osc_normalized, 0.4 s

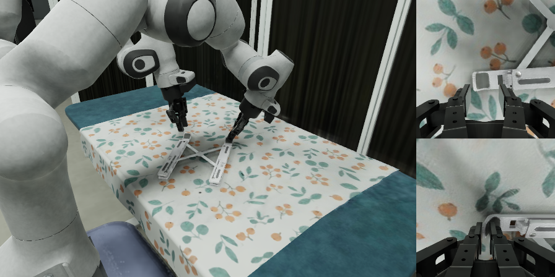R 625 -21 34, -32 35 -88, -73 -68 0, 8. L 491 106 63, 15 -18 -97, -78 -63 -1, 34. Camera 16 -750 528, 50 73 -47, 82 -57 0

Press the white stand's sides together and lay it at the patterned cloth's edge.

[0.000, 0.000, 0.000, 0.000, 0.000, 0.000, 1.00, 0.015, 0.016, -0.051, -0.025, -0.004, 0.061, 0.21]
